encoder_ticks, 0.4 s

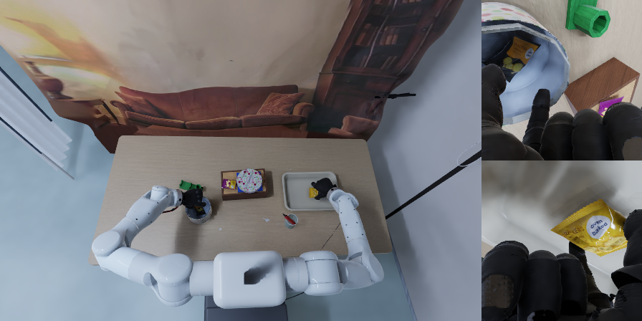R joints -88 -39 79 -76 -64 -26 7, 466 -424 35, -3 34 -94, -100 3 4, 54, tips -7 -116 196, -2 -181 199, -6 -135 119, 4 -134 105, 26 -135 103. L joints 36 -23 -7 -88 92 -32 35, 409 237 79, -10 3 -99, 30 -95 -6, 47, tips 5 124 196, 13 183 194, -2 143 106, 14 142 90, 39 133 86. Camera -103 27 1410, 50 -2 -87, -4 -100 0
1050,1606,2949,1179,1320,1752,2125,54,-7,-116,196,-2,-181,199,-6,-135,119,4,-134,105,26,-135,103,2454,1781,1966,1045,3099,1684,2445,47,5,124,196,13,183,194,-2,143,106,14,142,90,39,133,86

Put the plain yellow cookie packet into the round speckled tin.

1050,1607,2951,1178,1322,1752,2123,43,-7,-116,196,-2,-182,199,-6,-136,119,4,-134,105,26,-135,103,2454,1781,1966,1045,3099,1684,2445,49,5,124,196,13,182,194,-2,143,106,14,142,90,39,133,86
